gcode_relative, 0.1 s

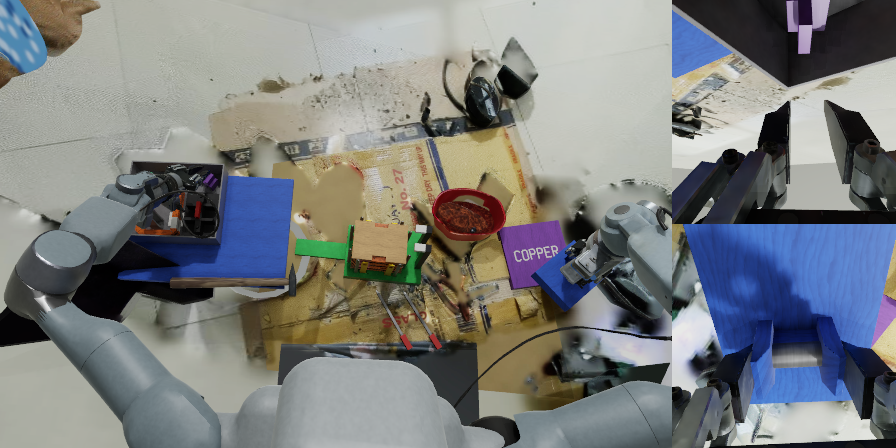R 400 -537 329, 0 -12 -99, 76 64 -7, 50. L 641 399 246, 61 -34 -71, 48 88 0, 22. Camera 71 31 1518, 33 1 -95, 6 -100 1

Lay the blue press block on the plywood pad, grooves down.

T1 G91 G1 X7.2 Y21.3 Z-0.9 A1.2 B0.5 C6.0 S8.7
